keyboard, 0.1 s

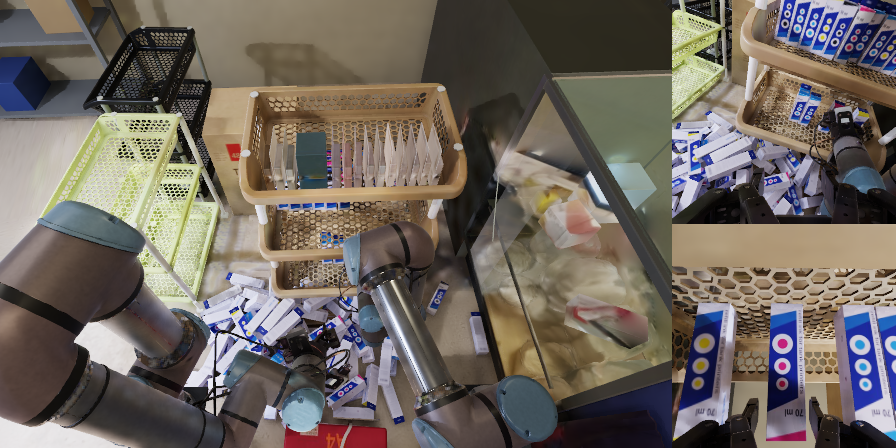R 96 1182 685, -2 27 96, -100 2 -2, 52. L -63 982 319, 1 71 70, 94 -24 23, 60. Camera 1028, 0 83 56, 100 1 0

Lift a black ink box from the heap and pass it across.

R> f1 s1 z12 L> x1
